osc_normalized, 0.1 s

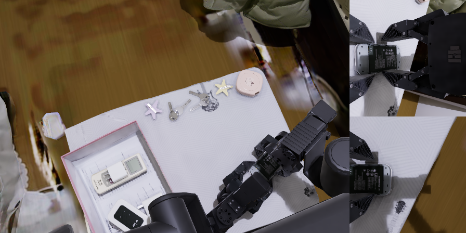R 228 -234 22, 0 1 -100, -89 -46 -1, 59. L 209 -194 18, 33 -72 -61, -91 -42 0, 56. Camera 159 55 905, 29 -9 -95, -29 -96 0

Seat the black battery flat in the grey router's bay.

[0.004, -0.003, 0.050, 0.000, 0.000, 0.000, -0.09, 0.000, 0.000, 0.000, 0.000, 0.000, 0.000, 0.10]
